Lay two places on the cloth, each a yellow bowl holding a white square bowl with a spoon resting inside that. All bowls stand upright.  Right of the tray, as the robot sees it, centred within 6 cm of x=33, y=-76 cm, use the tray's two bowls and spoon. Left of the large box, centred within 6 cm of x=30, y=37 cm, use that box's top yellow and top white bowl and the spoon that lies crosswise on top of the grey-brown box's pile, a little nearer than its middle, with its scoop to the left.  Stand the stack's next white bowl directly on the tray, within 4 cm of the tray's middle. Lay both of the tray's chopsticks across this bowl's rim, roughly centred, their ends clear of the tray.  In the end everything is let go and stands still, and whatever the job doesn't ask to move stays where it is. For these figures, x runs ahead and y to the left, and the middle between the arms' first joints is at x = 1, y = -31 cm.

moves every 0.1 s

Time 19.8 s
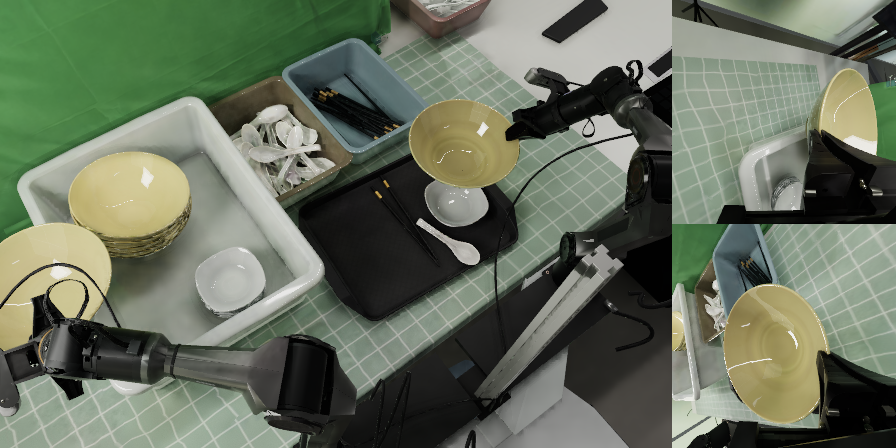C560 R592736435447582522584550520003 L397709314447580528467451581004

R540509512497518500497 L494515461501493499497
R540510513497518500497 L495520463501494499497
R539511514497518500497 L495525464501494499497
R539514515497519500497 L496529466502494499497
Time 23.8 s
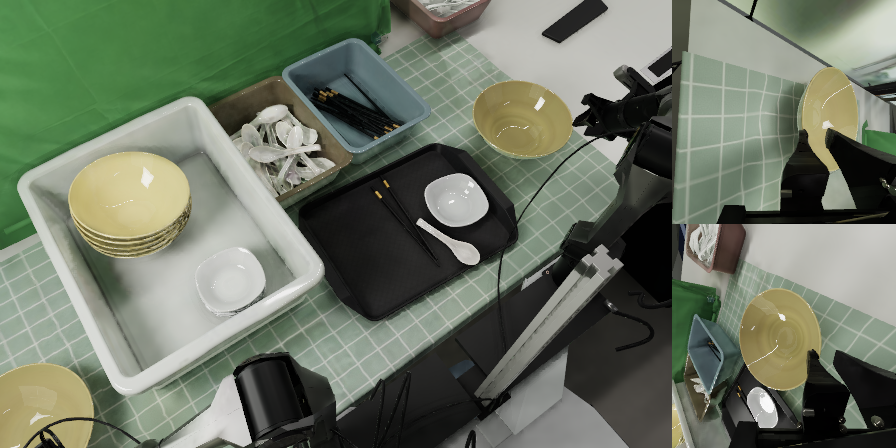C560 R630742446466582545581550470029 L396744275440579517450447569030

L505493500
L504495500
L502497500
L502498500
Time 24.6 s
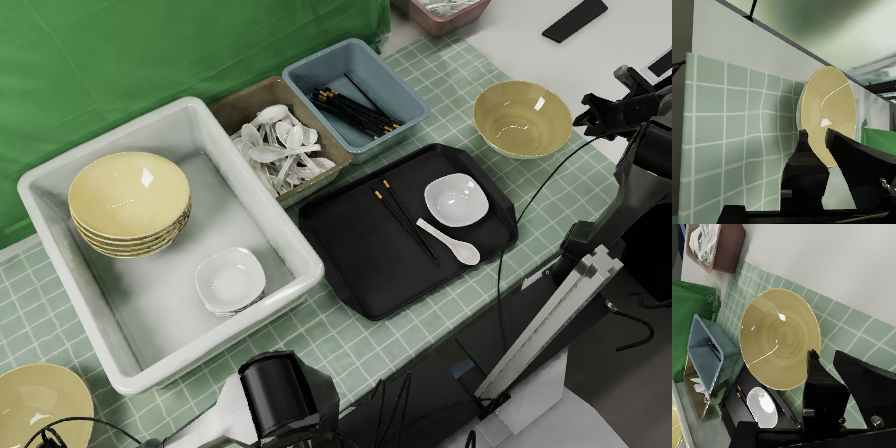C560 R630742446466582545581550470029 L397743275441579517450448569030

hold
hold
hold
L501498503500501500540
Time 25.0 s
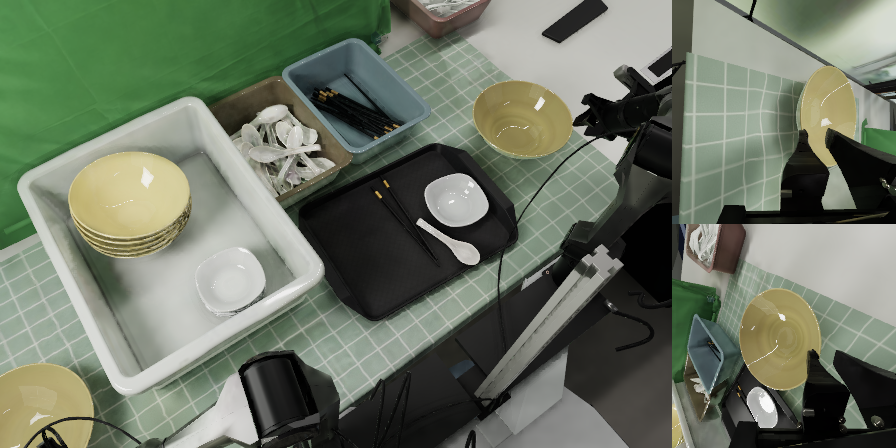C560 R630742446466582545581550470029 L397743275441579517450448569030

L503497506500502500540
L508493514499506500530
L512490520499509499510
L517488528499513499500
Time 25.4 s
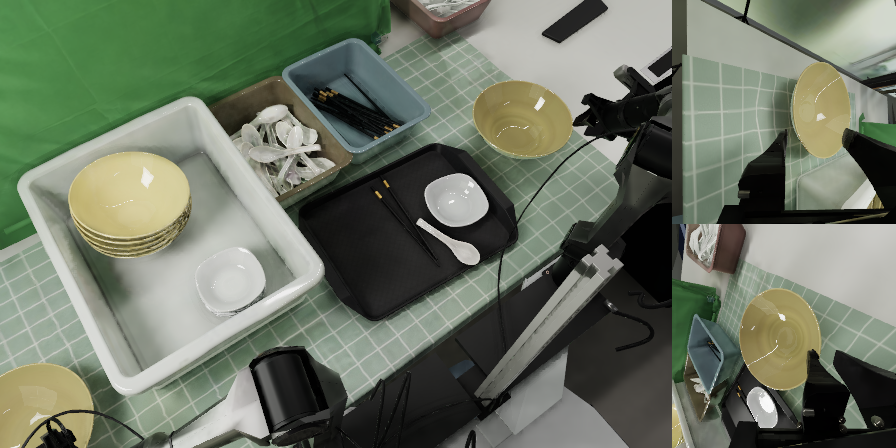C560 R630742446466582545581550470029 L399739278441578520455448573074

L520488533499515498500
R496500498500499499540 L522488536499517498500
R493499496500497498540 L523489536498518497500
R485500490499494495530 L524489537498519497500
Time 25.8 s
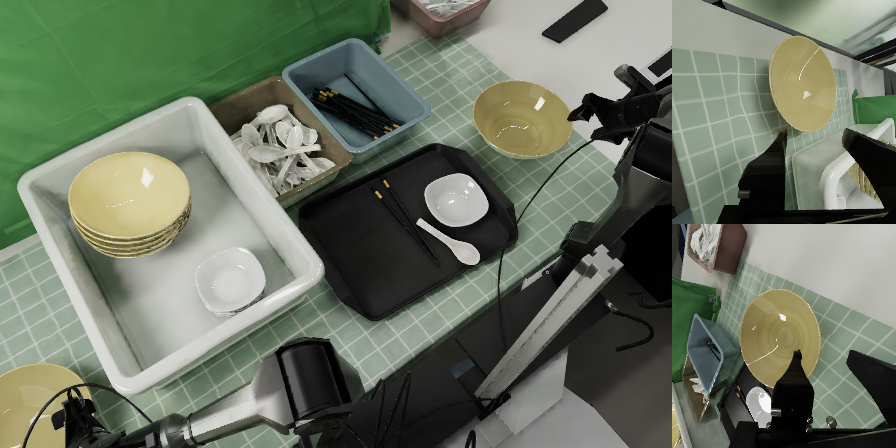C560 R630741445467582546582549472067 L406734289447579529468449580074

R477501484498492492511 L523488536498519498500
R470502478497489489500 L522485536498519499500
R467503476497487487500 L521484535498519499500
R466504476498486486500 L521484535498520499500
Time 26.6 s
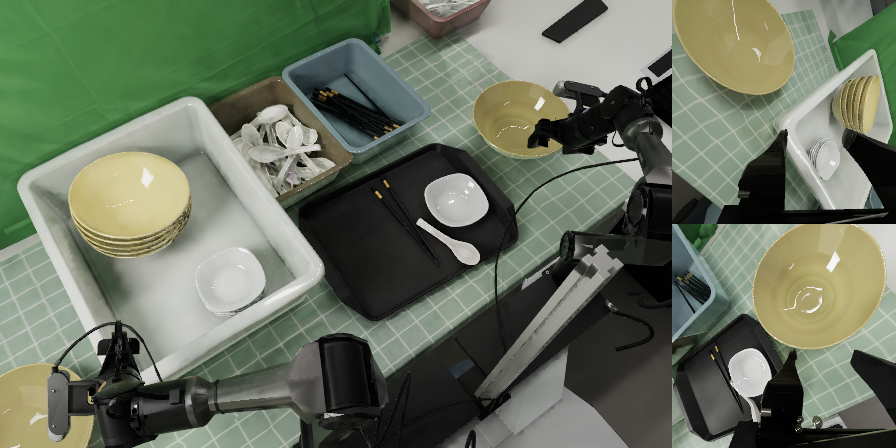C560 R610740431477591535597525500074 L419723310463581544500452588074

R469509478503483486500 L522492536497522500500
R469510479504482486500 L523496537497522501500
R469511480505482487500 L523499537498523502500
R470510481506482487500 L523503537498523502500
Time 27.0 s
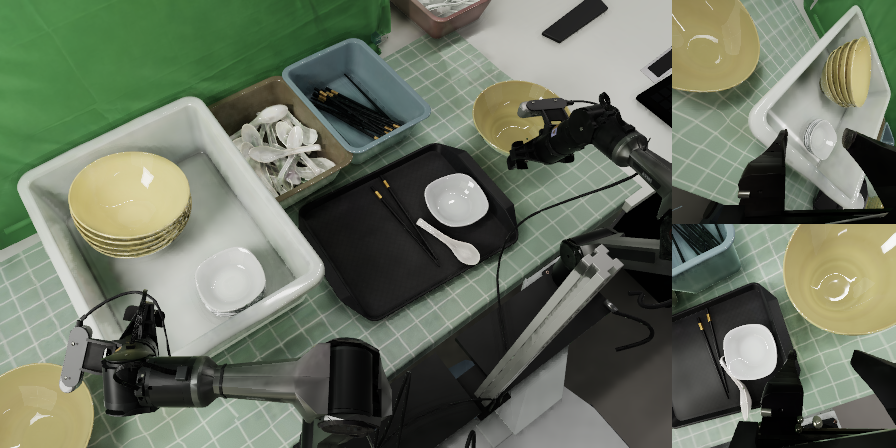C560 R598743422485593533597507525074 L428721323475583550525455586074

R470510482507481488500 L523507536498523501500
R469509482508481489500 L523512536498523500500
R469510482508480489500 L523517535498523498500
R468510482509481490500 L522523533497523497500
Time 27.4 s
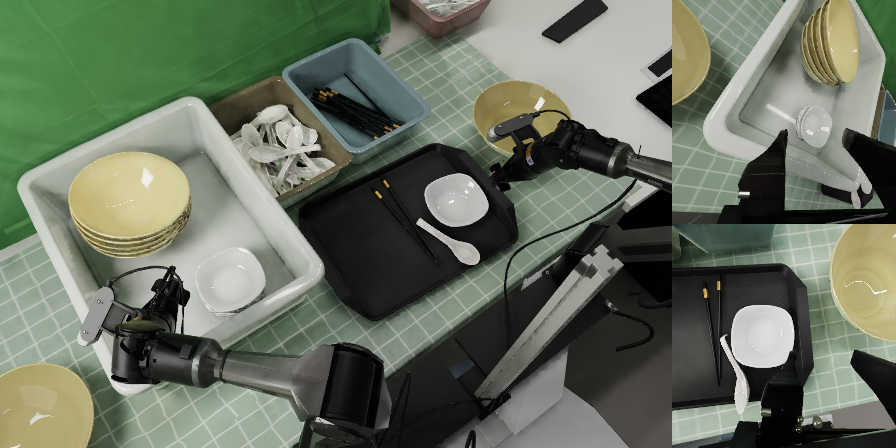C560 R588745415488592538588492547074 L434722334486583553547458578074

R468511481509481490500 L522528532497522496500
R469512480509481489500 L521531531498520497500
R470513479509481488500 L520533530498519498500
R472513480509482489500 L515533526498516499500
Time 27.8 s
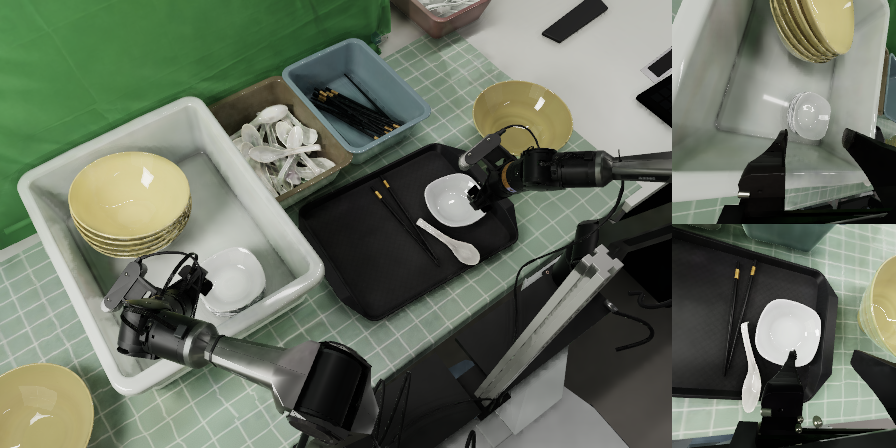C560 R577747409488589545573478564074 L441730343500585552563459566074

R476512483509485491500 L512532521499512499500
R480509486508487493500 L510529517500509499500
R488506492506492495500 L506521511500505499500
R490505494505494495500 L505519509500504498500
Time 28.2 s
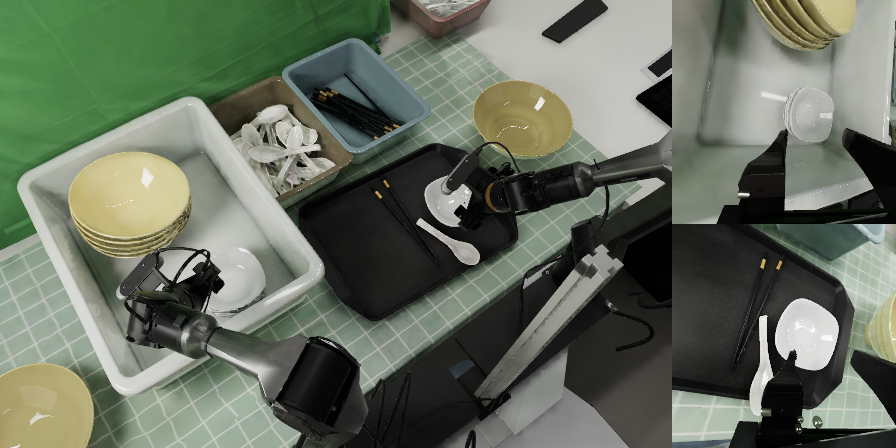C560 R571750405487586550562468571074 L444736348504586552569460560074

R490505494504495495500 L505518508500503498500
R490505493504494496500 L505519508500503498500
R491504494504495497500 L505518507500503498500
R492504495504495497500 L504517506500503498500
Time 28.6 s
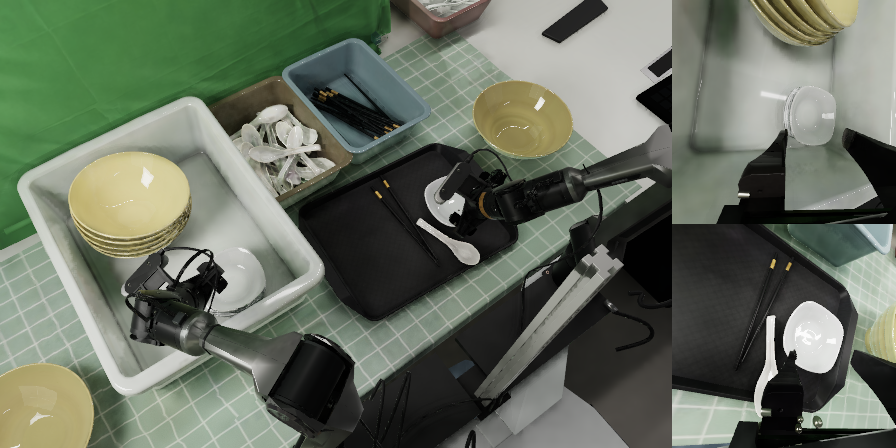C560 R568751403487584552558464573074 L444740349506586551571460558074

R494504497503496497500 L504515505
R494504497503496497500 L505515505
R493504496503496497500 L505515505499502498500
R494503496503497497500 L505514505
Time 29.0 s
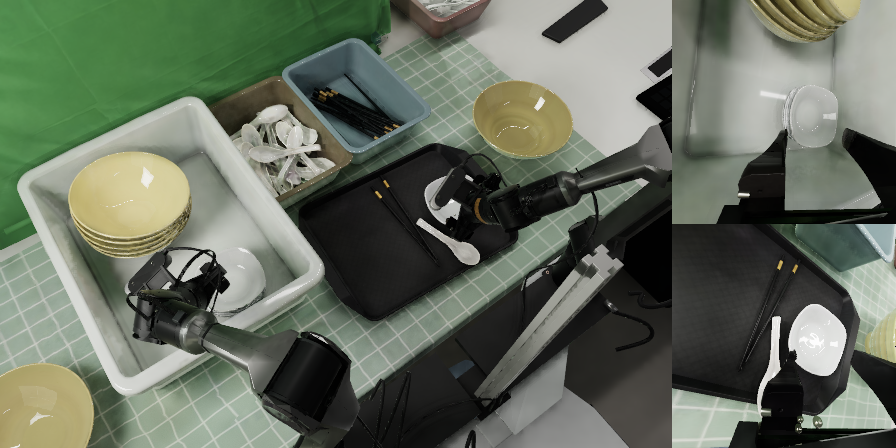C560 R566752402486583553554461575074 L445742351507586551572460556074

R496502498502498498500 L504512503
R498502499 L503511502
R499502500 L503510501
R500502500 L503509501
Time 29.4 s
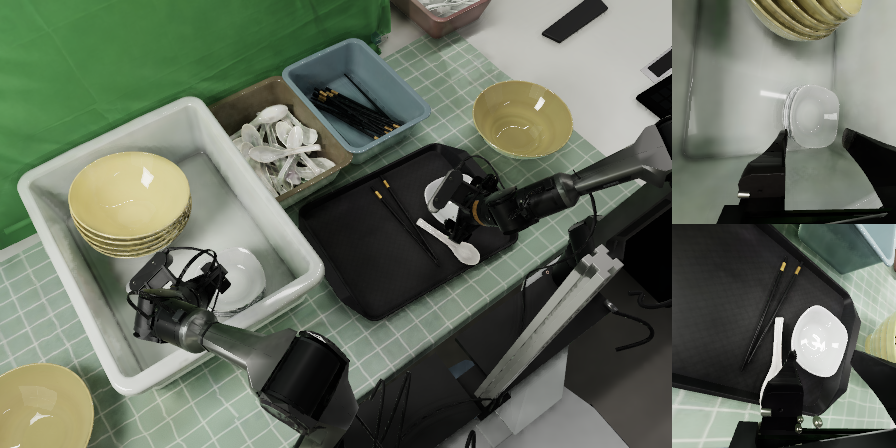C560 R565751401486583554553460575074 L445742351507586551573460556074

R500502500 L503509502
R500502500 L503509502
R500502500 L502507501
L501504501
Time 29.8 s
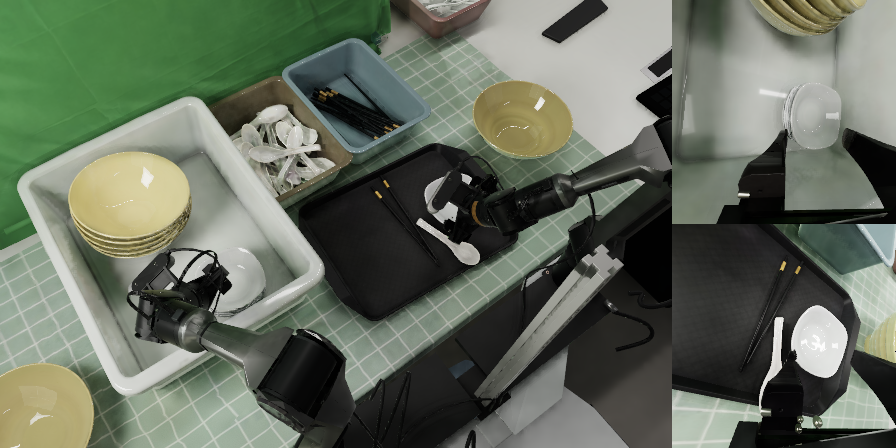C560 R565752401487583554553459575074 L446744351509586551572460556074

hold
hold
hold
hold
R500502499501500499460
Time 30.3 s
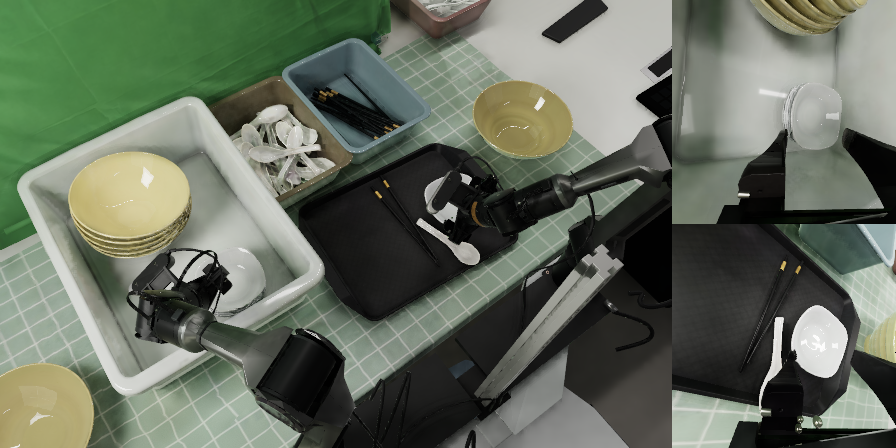C560 R565752401487583555552459575067 L446745351509586551572459556074

R499503499502500498460
R496507497504501495460 L499502500501500499460
R494510497506501493480 L498504500501501498460
R491513495508501491493 L494509500501501496460
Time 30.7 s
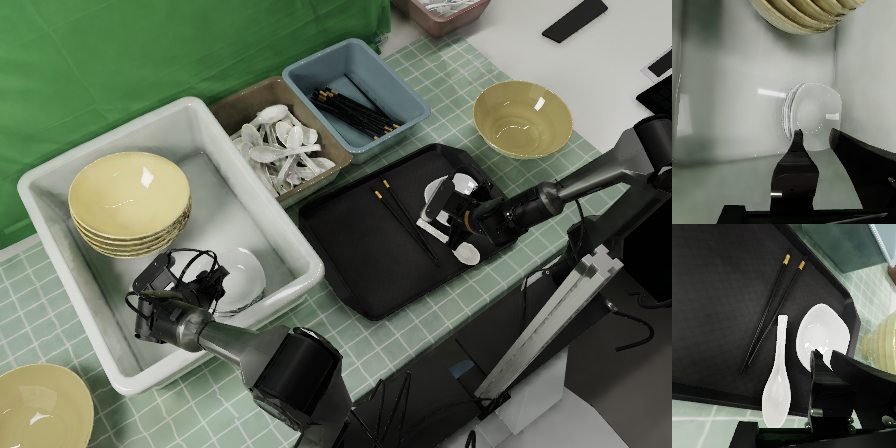C560 R564755400493581559549452572020 L446746352511585551572458555034

R490515495509502490500 L491512500502501494473
R490515495509502491500 L488514501503501493486
R491515496508502491500 L486513503504502492500
R494513499506502493500 L489511504503502493500
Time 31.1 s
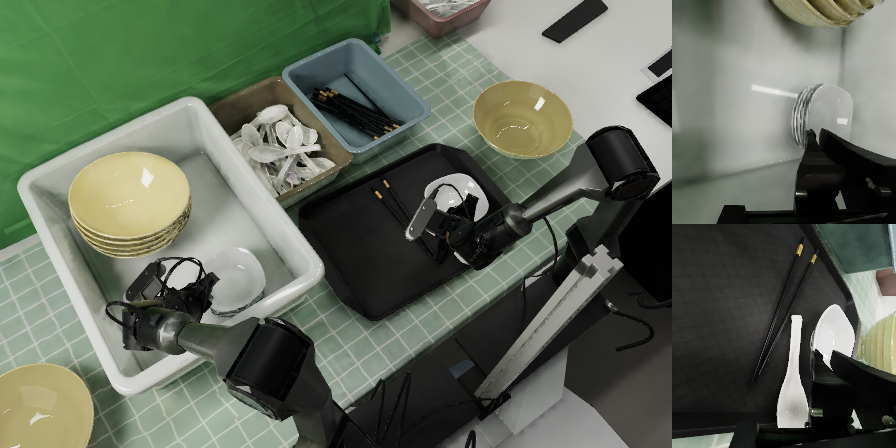C560 R561760398502575566544440567020 L442752352518583553569451554014

R496511502505501495500 L492510504503502495500
R498508504503501498500 L496507505502501497500
R499506506 L498504506
R500504505 L498501505
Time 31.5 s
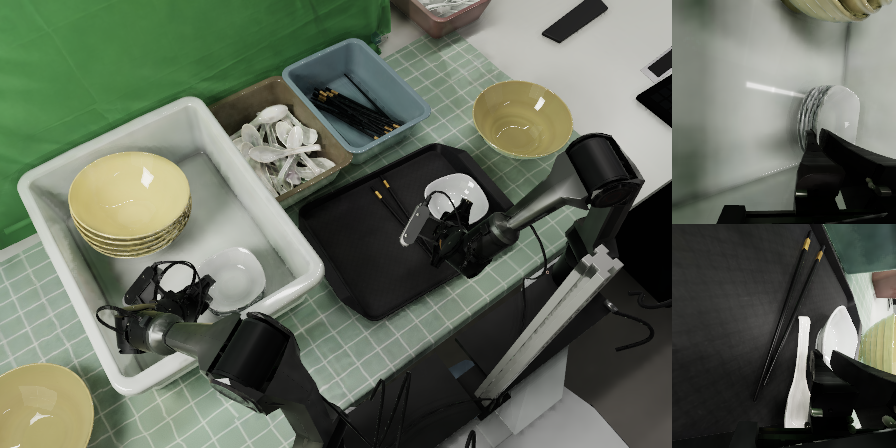C560 R560763399505572569542436564020 L442756353522582554567447553014

R500503504 L497500504
R501503503 L497499503
R501503501 L497498503
R501503501 L498497502
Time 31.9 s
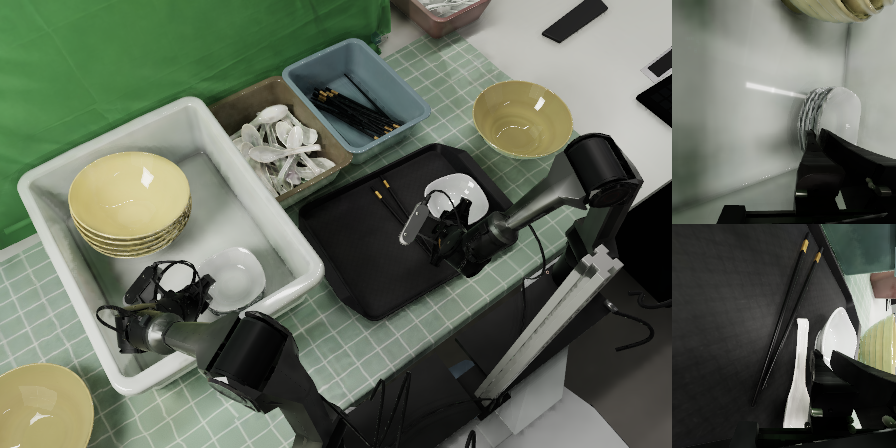C560 R560763400505572570542435564020 L442756353522581554567447553014

R501503501 L498497502
R501503501499500500479 L498497501501500501487
R501502500499500500479 L497497501501500501487
R502502500499500499494 L497497501
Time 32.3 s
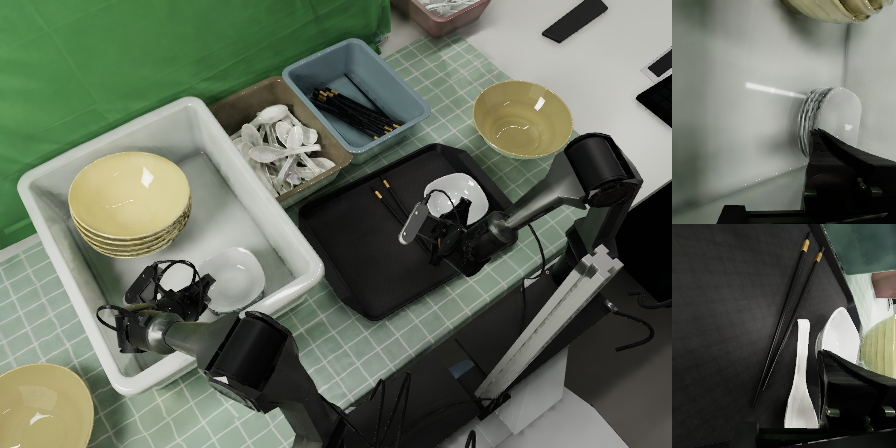C560 R559763400505572569543436564003 L442756354522581554567447552004

R502501500 L498498501
L498498501
L499498500
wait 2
R501499499 L500497500
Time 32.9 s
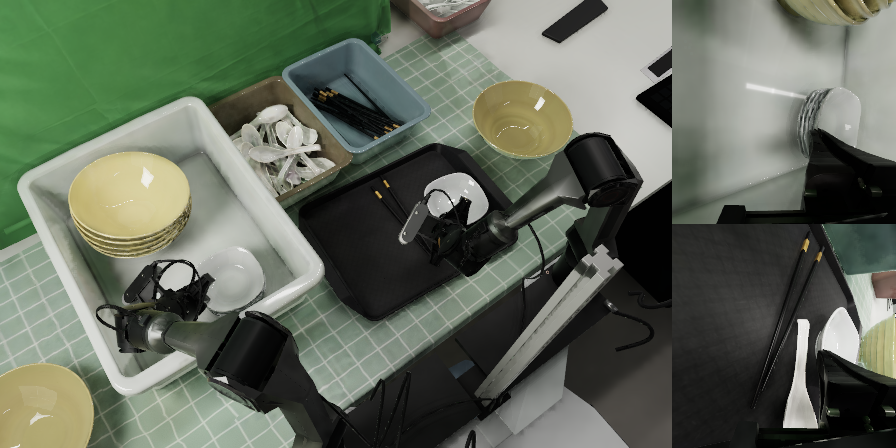C560 R559763400505572569542436564003 L441756354521581554567447552004

R501496499 L500494500
R501487499499500501498 L500486500
R501479499 L502478500
R500470500499499503498 L503469499
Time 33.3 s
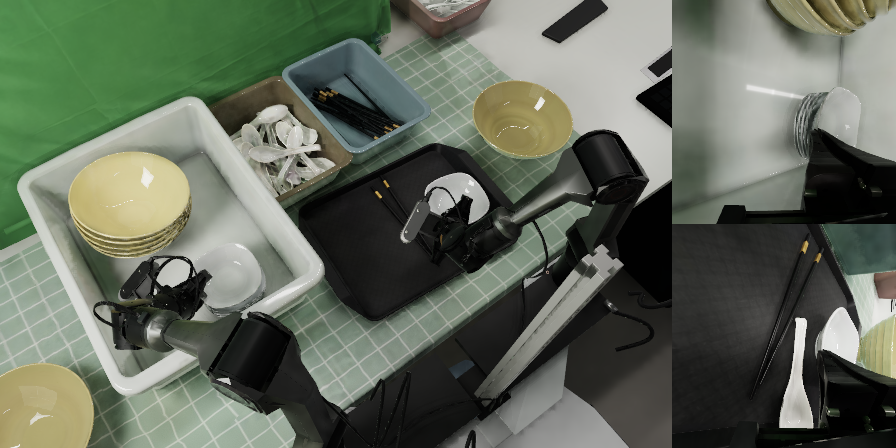C560 R560761399504574567542438566003 L440752355521581555568448552004

R500463501499498504498 L504465498
R499465502500498504498 L504471498
R499471502500499503498 L504478497
R499481502 L504487497
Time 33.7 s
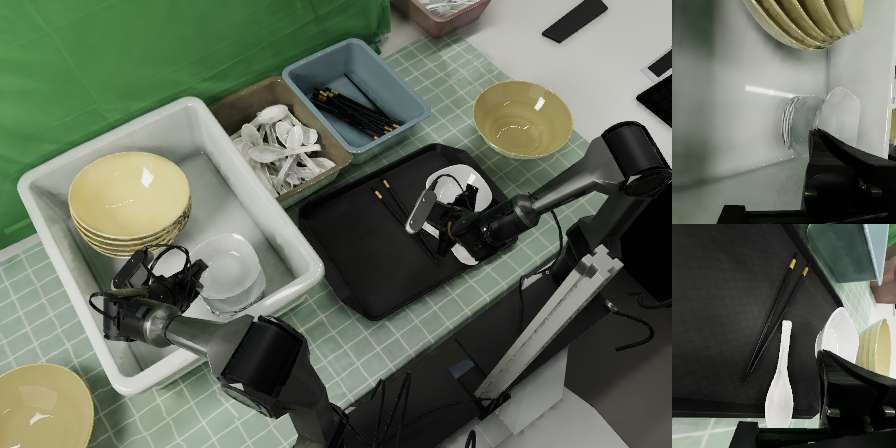C560 R560753400499576565541441569003 L440744355521581555568448551004

R499487501 L504493497
R499490501 L503496497
R498490501 L502497498
R498490502 L502497498
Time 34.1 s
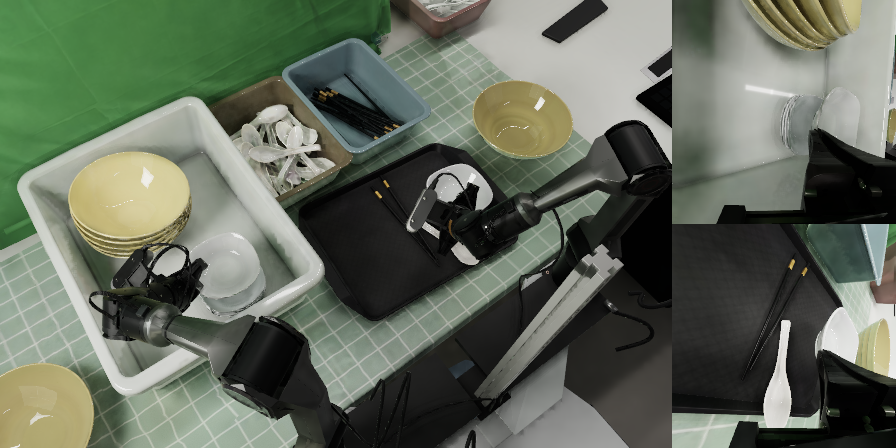C560 R560752400499576565541441569003 L440743355521581555568447551004

R498490502 L502497498
R499492501 L502497498
R499495501 L501498499
R499498500
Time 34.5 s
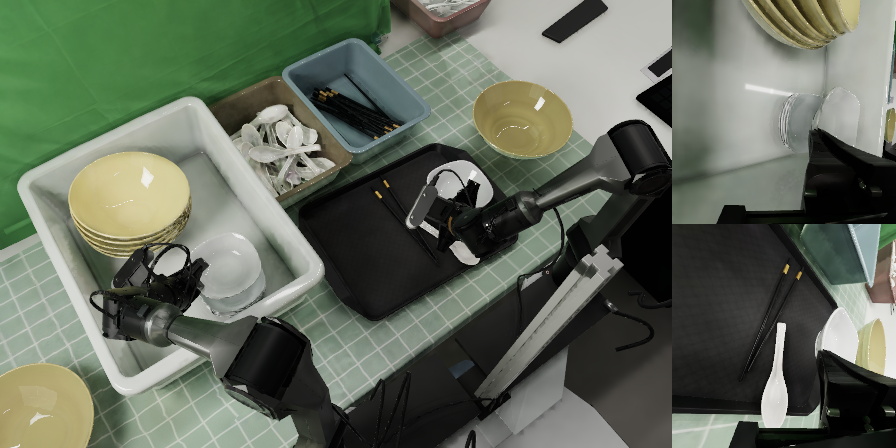C560 R560750400500575566543440568003 L441742354522581554567447552004

hold
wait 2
R501498502500501501498 L498498497500498500498
R503495505499502501498 L495495494500497501498
R508489512497504503498 L489489487499493502498
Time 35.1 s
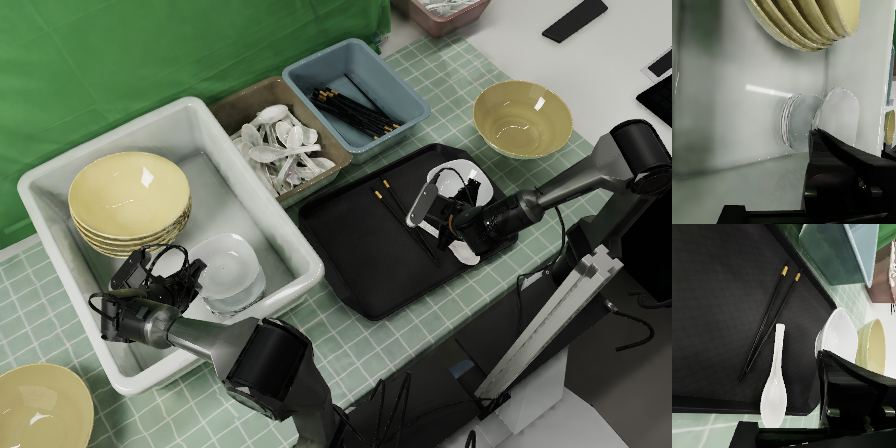C560 R560749401499575566544441568003 L440741353520581555566448554004

R512484518496506504498 L484485481499489503498
R516480524495508505498 L479481475499485504498
R518478527494509506498 L477480472498484505498
R518476529494510507498 L475481471498483505498
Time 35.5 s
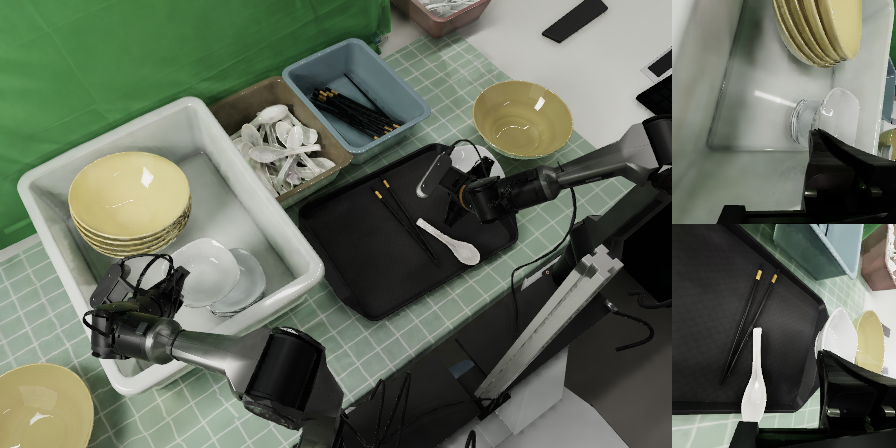C560 R565742409501579562554448566003 L433735345506583556559452565004

R518475529495510507498 L475482470498483504498
R517476529496509507498 L474483470498482504498
R517476529496509508498 L474483469498482504498
R518480530497511507498 L474483469498483504498
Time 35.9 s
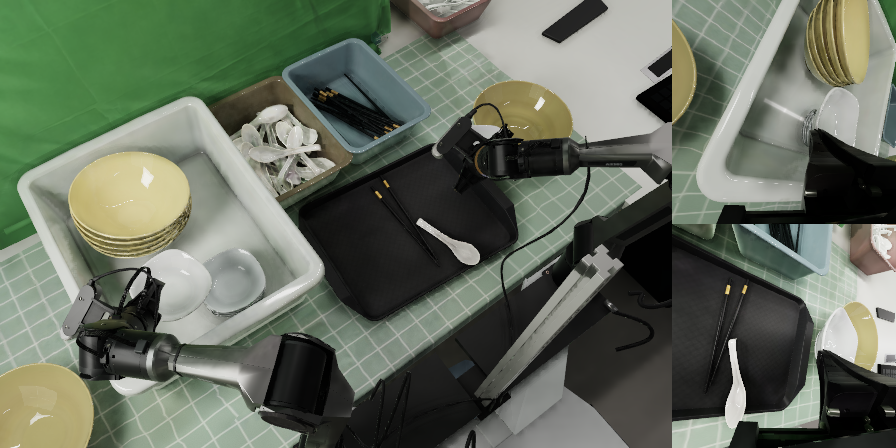C560 R572734418502582558566456560003 L425729335492584554547456576004

R517483531497512506498 L473483469499483504498
R517490534497514504498 L473483469499483504498
R518495535497515503498 L473484469499483504498
R519503536496516501498 L473484468498484504498
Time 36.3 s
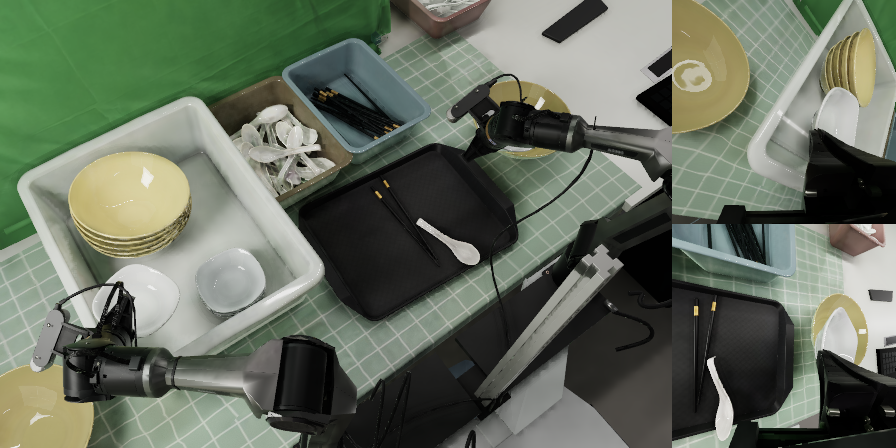C560 R579730429510584554578460548003 L416723325478584549534459585003

R519509536495516499498 L472484468498484503498
R518514536494516499498 L472486468498484503498
R517517536494515500498 L471489467499484502498
R517521535495513502498 L470495467499485500498
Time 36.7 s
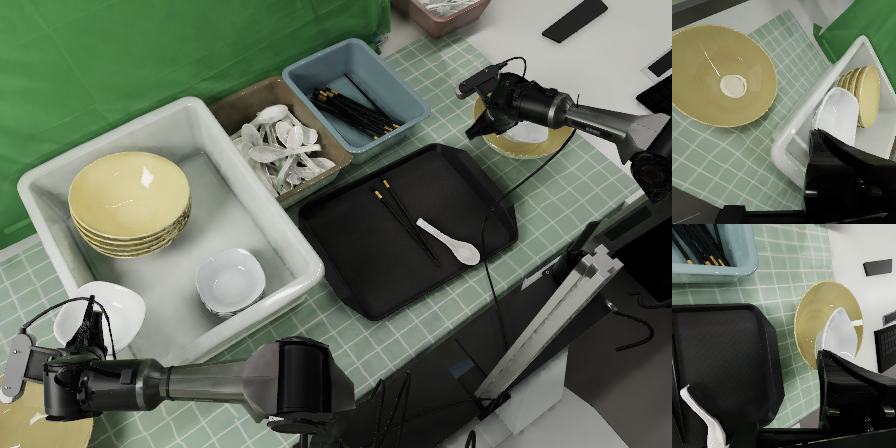C560 R586734440522587544585461535003 L408717314467584543520462590003

R515523534496510503498 L469498466498486500498
R513525534498508505498 L471506467498487498498
R512526534499507506498 L471512467498488496498
R509525529500506506498 L473521469498490494498
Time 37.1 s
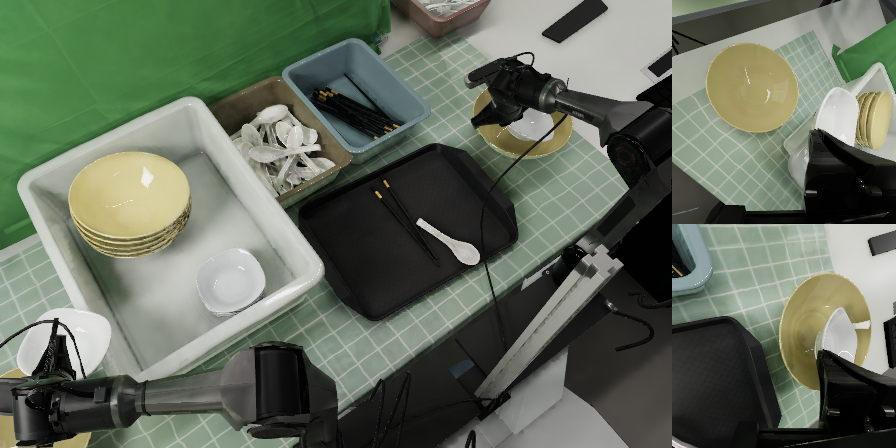C560 R592740448525589538589464527003 L400717305463585537508463593003

R506523525500505505498 L474527470498491493498
R501520518501502504498 L476531472498493493498
R498519512501501504498 L477533473498493493498
R497517508501500503498 L478534474498493493498
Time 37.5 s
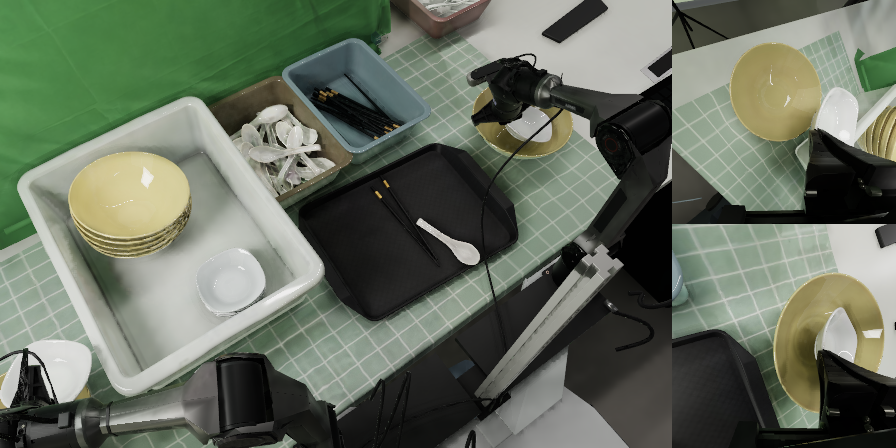C560 R594747454523590537591467523003 L392727294468589532495465594003

R498517505 L478535474498493494498
R499515503 L477535474498493495498
R499512503 L476536474498493496498
R499508503 L476536475498493498498
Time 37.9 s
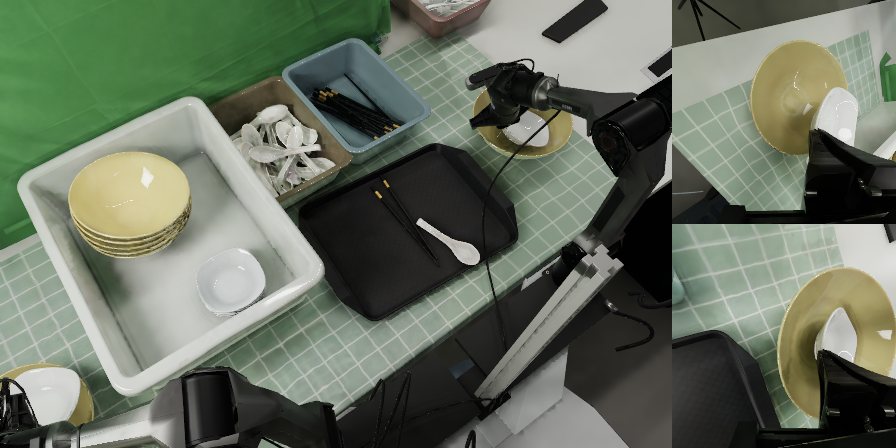C560 R593750454523591536592468523003 L386737287472592528486467593003

R499506504 L477537475498493499498
R500505504501499501514 L480535479498494501498
R501505504501499501513 L483533482498495501498
R502505504501499501508 L488528488498497501498
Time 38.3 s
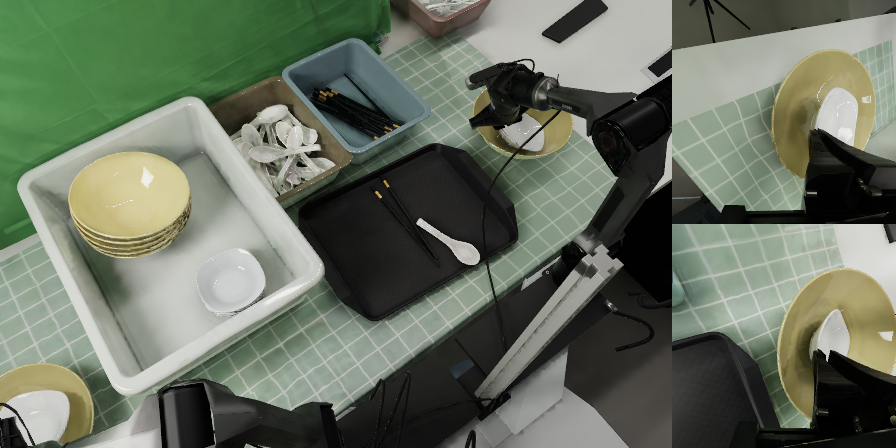C560 R593750455522590537592468523014 L381747281471592525480468593003

R503505503 L493526493
R502504502 L496524496
R501504502 L498522498
R501502501 L498519499
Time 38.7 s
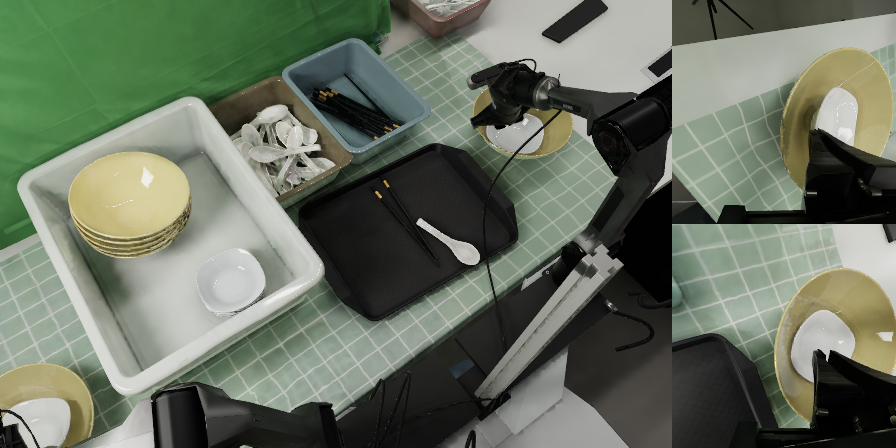C560 R594751455522590537592468522014 L380752279471593524479469593003

R501500500 L498515499
R502495499 L498512500
R502489498 L498510500
R503479497 L498509501500500501514
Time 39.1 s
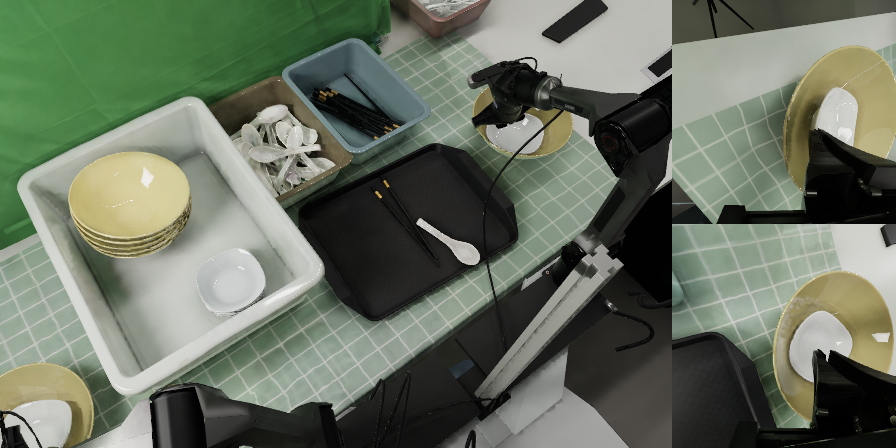C560 R594749455522590537592468524014 L380753279471593524479469593005

R502472497 L498509502500500500513
R501469498 L498509503500500500508
R500469498 L499507504
R500476499 L499507503
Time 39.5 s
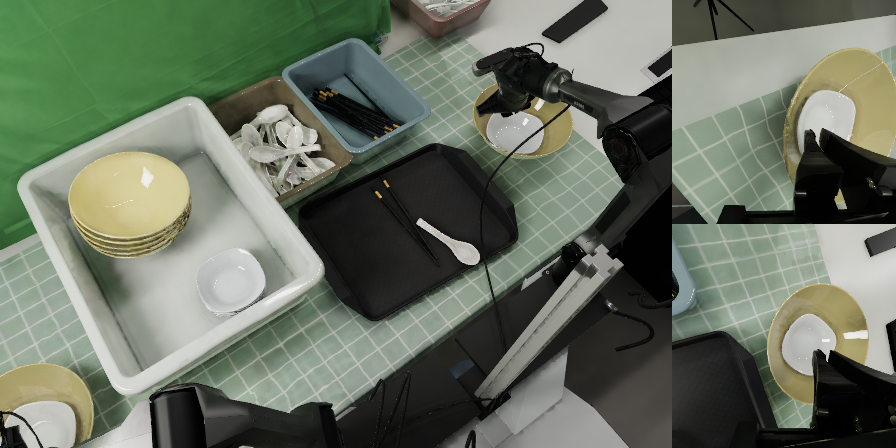C560 R595739455522590538592468524014 L380754279470592524479469593015

R500483499 L500507503
R500491499 L500505503
R500496499 L501504503
R499497499 L502498504
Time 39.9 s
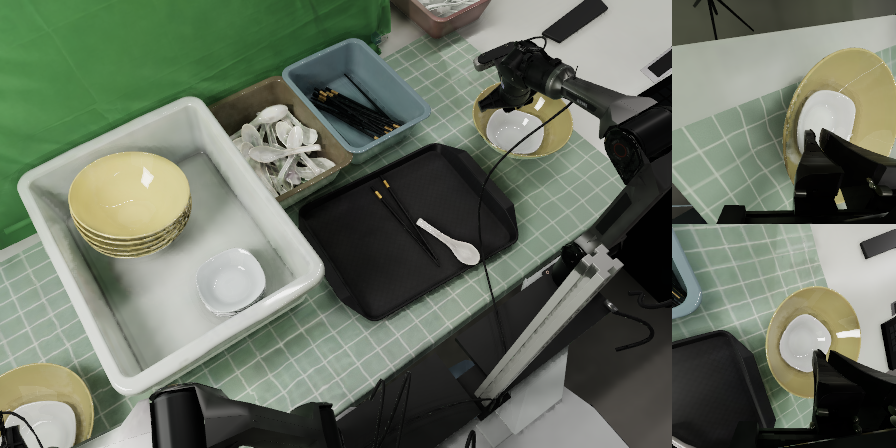C560 R595736454522590537591467524014 L380754279470592524479469593015

R499498500 L503492505
R499498500 L503484505
R499498500 L503477504
L502477503
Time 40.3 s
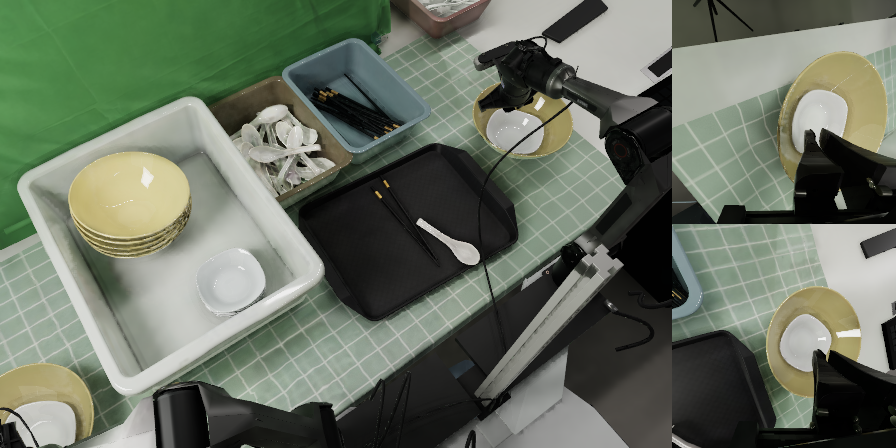C560 R595736454522590537592468524014 L380749280470592524478469592015

L501480503
L501484502
L501486502
L501487502
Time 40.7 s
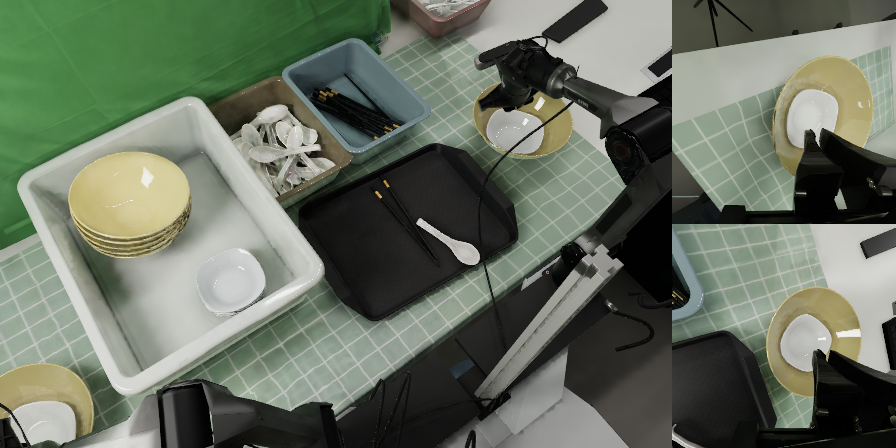C560 R595736454521590537592468523014 L380744280471592525478469592015

L500488501
L500491501
L500491501
L500491501
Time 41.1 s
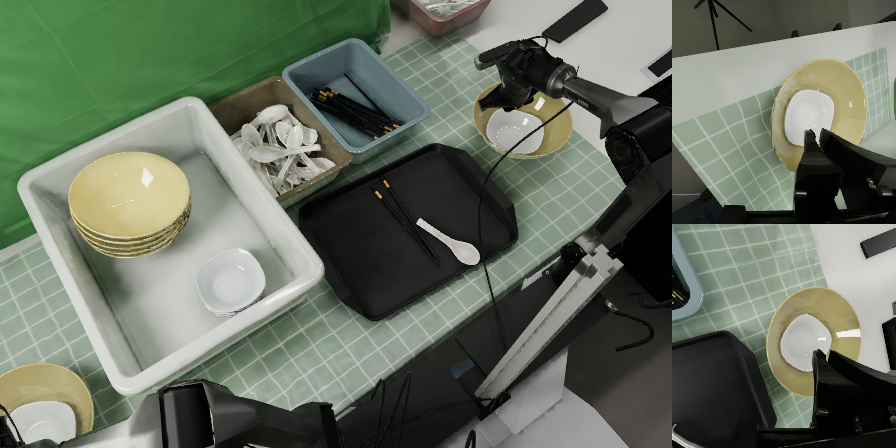C560 R595736454521590537592468523014 L380742280471592525479469592015

L500491501
L501494501
L501496501
L500497501
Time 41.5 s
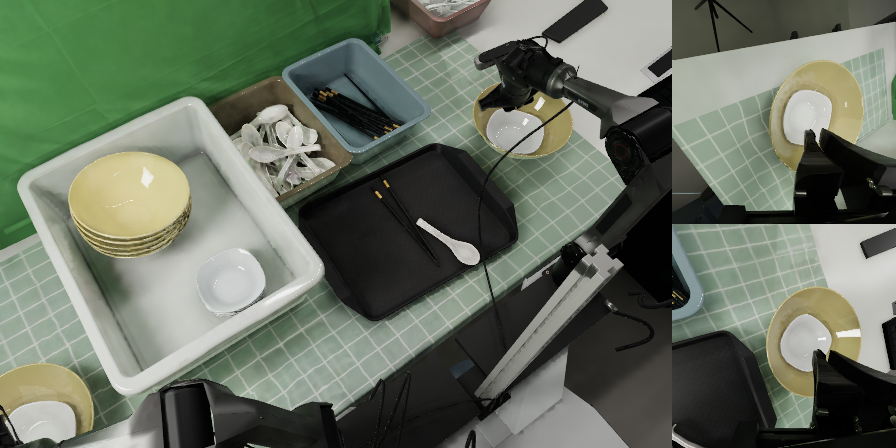C560 R595736454521590537592468523014 L380740280471592525479469592015

L500498501
L500498501
L500498501
hold
hold
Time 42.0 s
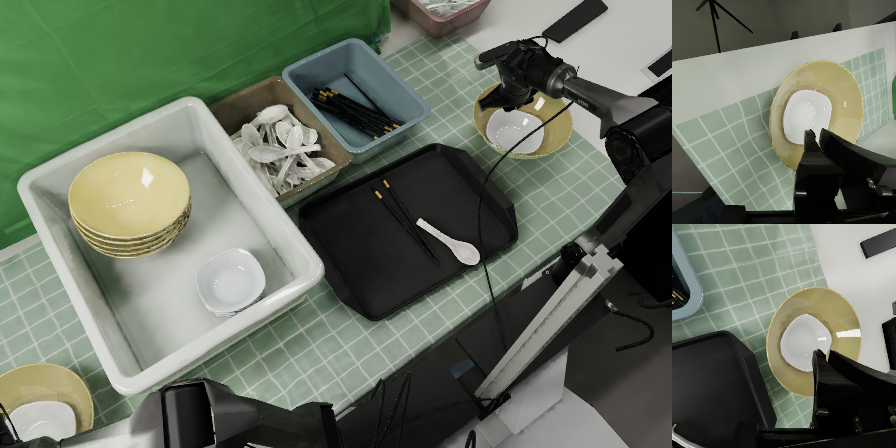C560 R595736454521590537592468523014 L380740281471593524479469593015

hold
hold
hold
L502499503500500500531
L504498506500500500531
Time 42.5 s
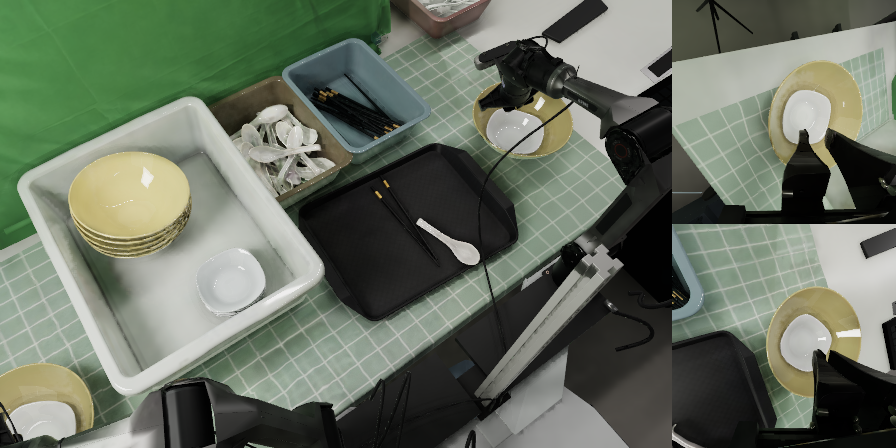C560 R595736454521590537592468523014 L380739281470592524479469593036

L510496513501500500517
L515496520502500500500
L519494527503500500500
L520492531503499501500
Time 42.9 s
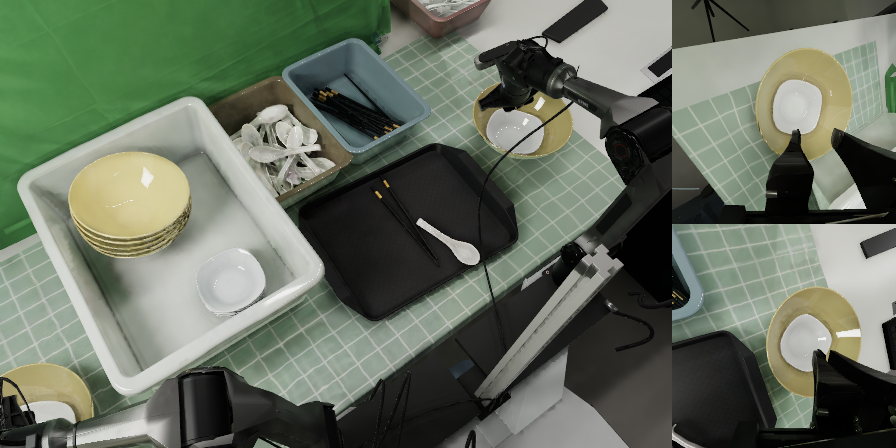C560 R595736454521590537592468523014 L386736288471592525480469593046

L521491534504499501500
L521491535504499501500
L521491535504500501500
L522491535504500501500
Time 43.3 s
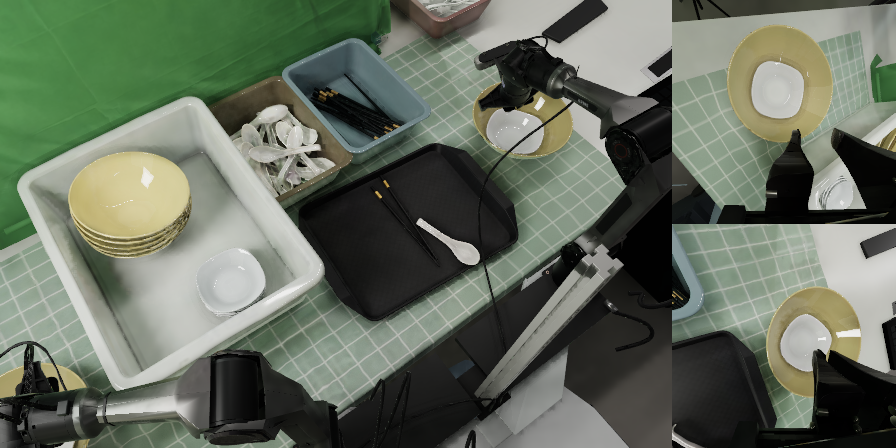C560 R595736454521590537592468523014 L393732299470591528481466592046

L522491535504501500500
L522491535504501500500
L522491535505501500500
L522491534505501500500
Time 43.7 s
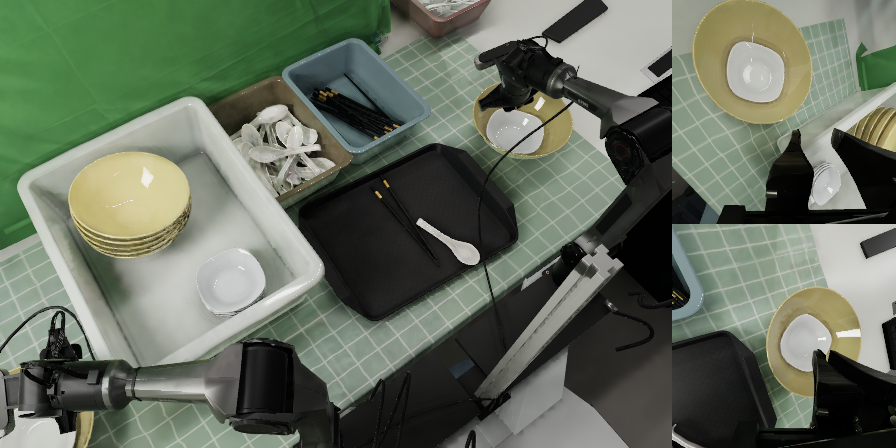C560 R595736454521590537592468523014 L401727311470590531484463591046

L522492534504501500500
L522493535504502499500
L523496535504502499500
L523499535504503499500
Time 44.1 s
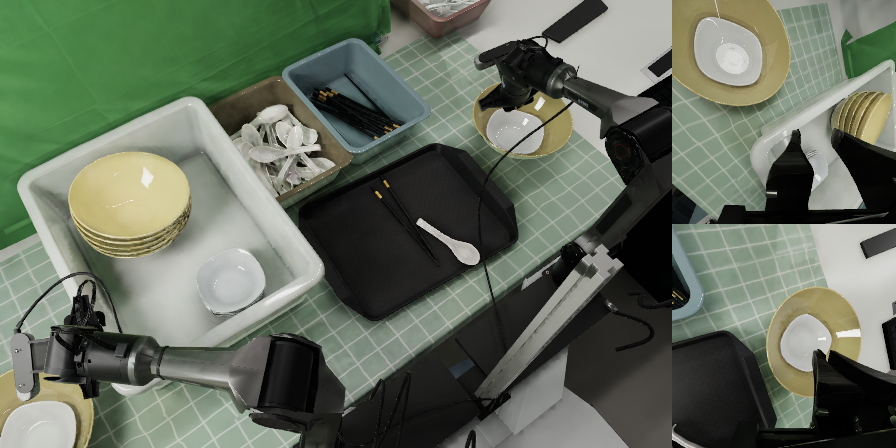C560 R595736454521590537592468523014 L408723323471589536487459590046

L523502535504503499500
L522503535503503499500
L522504535504503499500
L523504535503503499500
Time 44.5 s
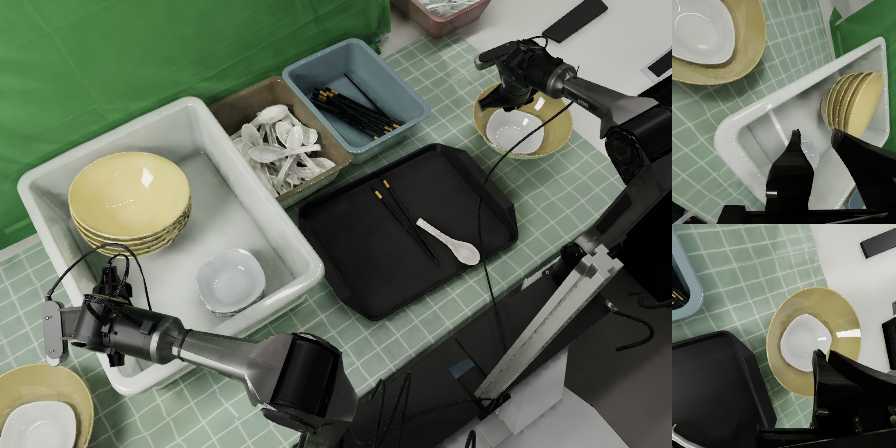C560 R595736454521590537592468523014 L417722335474587541491456589046

L522504534503503499500
L522504535503503499500
L522505534503503499500
L522505534503503499500
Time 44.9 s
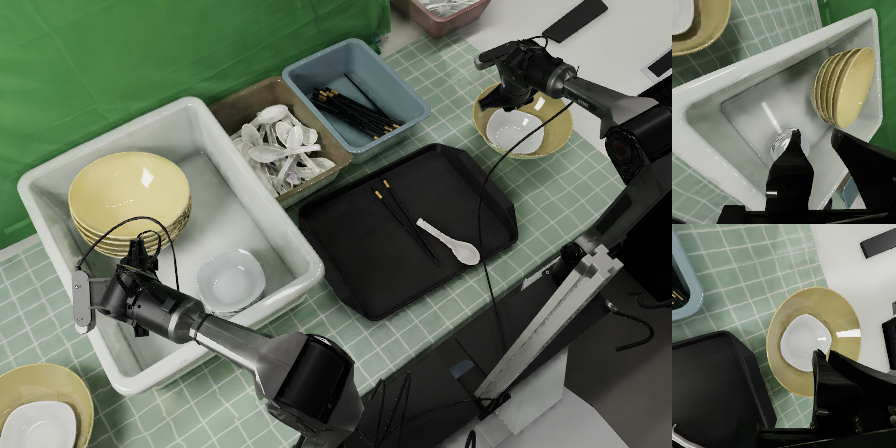C560 R595736454521590537592468523014 L425722347477586545495453588046

L522505534503503499500
L522505534503503499500
L522504534502503498500
L522504534502502498500
